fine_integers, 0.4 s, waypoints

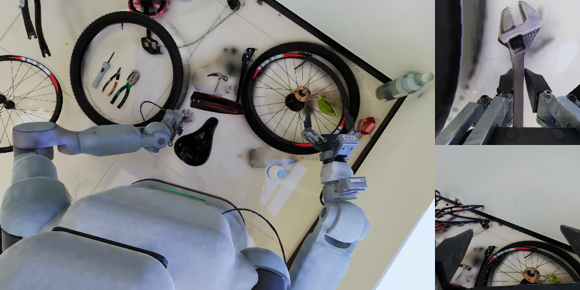R 417 -328 522, 93 25 -28, 26 -97 0, 101. L 314 135 19, 29 -6 -95, -20 -98 0, 15. Camera 209 -73 1204, 5 1 -100, 27 -96 1
41687,-32804,52209,-23794,-3091,-17776,10140,31355,13460,1864,30607,-3140,4699,1490

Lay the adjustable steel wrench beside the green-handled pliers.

41687,-32804,52209,-23794,-3091,-17776,10140,32215,14472,8104,30567,-3096,4821,0
